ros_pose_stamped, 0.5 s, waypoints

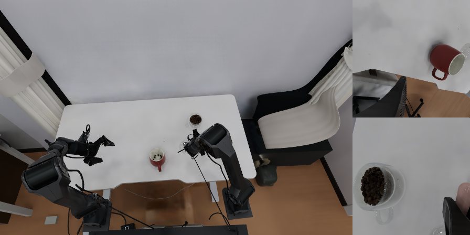R 342 -210 104, 56 -34 -75, -82 -26 -50, 10. L 257 285 222, 22 -53 -82, 50 -66 56, 99. Camera -163 -49 1139, 54 -2 -84, -7 -100 -2
right_pose: {position: {x: 0.3421, y: -0.2103, z: 0.1041}, orientation: {x: -0.714, y: 0.605, z: -0.347, w: 0.057}}
right_gripper: {position: 0.0097}
left_pose: {position: {x: 0.2574, y: 0.2850, z: 0.2218}, orientation: {x: 0.911, y: 0.283, z: 0.027, w: 0.299}}
left_gripper: {position: 0.0986}

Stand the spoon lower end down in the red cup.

right_pose: {position: {x: 0.3552, y: -0.0797, z: 0.2117}, orientation: {x: -0.822, y: 0.328, z: -0.451, w: 0.114}}
right_gripper: {position: 0.0000}
left_pose: {position: {x: 0.2574, y: 0.2849, z: 0.2217}, orientation: {x: 0.911, y: 0.283, z: 0.027, w: 0.299}}
left_gripper: {position: 0.0998}
